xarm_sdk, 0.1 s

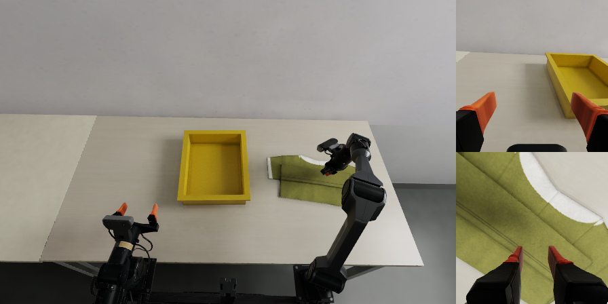R 427 -422 67, 9 8 -99, 55 -84 -2, 35. L 178 298 173, 97 -3 -23, -2 -100 7, 100. Camera -138 0 996, 56 1 -83, 5 -100 2
right.set_servo_cartesian([426.6, -421.9, 66.7, -178.9, -6.9, 33.1])
right.set_gripper_position(296)
left.set_servo_cartesian([178.2, 297.6, 173.2, 163.9, -76.2, 14.7])
left.set_gripper_position(850)

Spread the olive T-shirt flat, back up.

right.set_servo_cartesian([424.4, -417.4, 65.1, -179.2, -6.6, 36.7])
right.set_gripper_position(303)
left.set_servo_cartesian([178.2, 297.6, 173.5, 163.8, -76.2, 14.8])
